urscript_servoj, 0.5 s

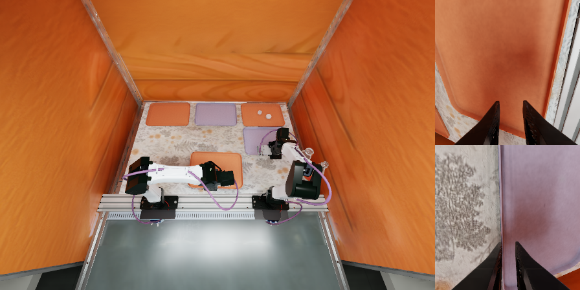R joints -6 80 45 -35 -3 -99, 289 -338 56, 34 0 -94, 94 2 34, 14. L joints -84 92 70 -65 -23 9, 100 22 122, 38 0 -92, -92 3 -38, 22. Camera -176 4 944, 50 -2 -86, 0 -100 2
servoj([-0.1031, 1.3959, 0.7820, -0.6070, -0.0499, -1.7314]) # right
rq_move(215) # right
servoj([-1.4598, 1.6081, 1.2242, -1.1345, -0.3972, 0.1601]) # left
rq_move(193) # left

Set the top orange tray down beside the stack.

servoj([-0.0207, 1.3883, 0.8582, -0.7604, 0.0163, -1.4775]) # right
rq_move(230) # right
servoj([-1.5099, 1.6351, 1.2144, -1.1158, -0.3958, 0.1008]) # left
